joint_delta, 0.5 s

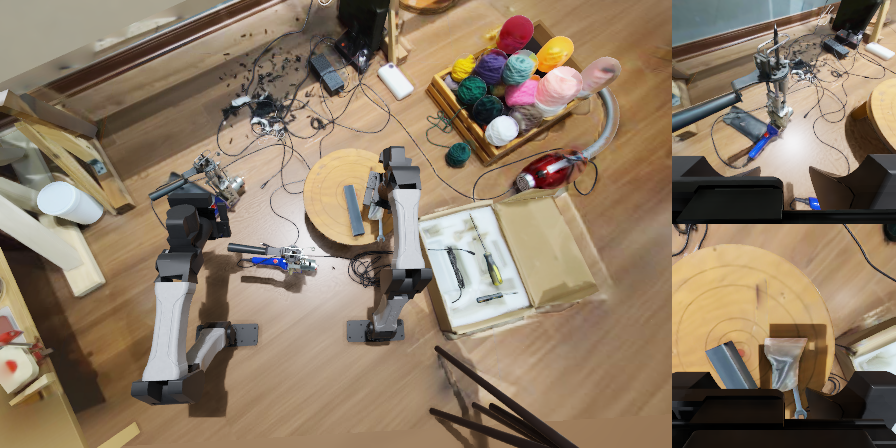R joints 0 119 125 -87 1 14, 383 -243 193, 17 -2 -99, -23 -97 -2, 68. L joints 0 72 70 -41 0 -1, 334 250 230, 74 0 -67, 1 -100 1, 73. Camera 107 -33 1079, 25 -8 -97, -2 -100 8

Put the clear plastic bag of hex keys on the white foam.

R496521481514499497499
